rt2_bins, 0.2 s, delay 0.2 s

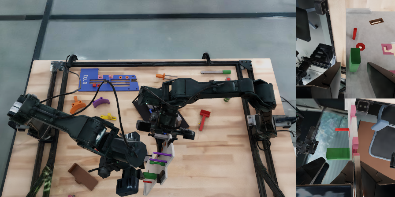R -132 -22 258, -88 21 -44, -10 -96 -25, 6. L -195 38 272, -28 -47 -84, 95 -1 -31, 31. Camera -310 11 1041, 43 1 -90, 0 -100 -1

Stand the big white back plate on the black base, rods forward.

0 128 128 128 128 128 128 255 127 127 124 128 128 128 160
